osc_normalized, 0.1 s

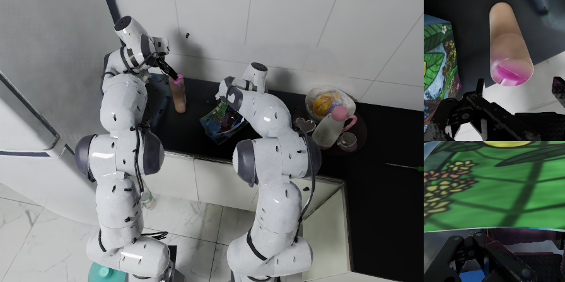R 618 -125 83, -6 24 -97, 87 -47 -17, 73. L 747 167 273, 29 -28 -91, 71 71 0, 82. Camera -121 -50 1087, 53 2 -85, 2 -100 -1

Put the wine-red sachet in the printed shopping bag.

[-0.005, 0.016, -0.019, 0.016, -0.009, 0.006, 0.24, 0.000, 0.000, 0.000, 0.000, 0.000, 0.000, -0.88]
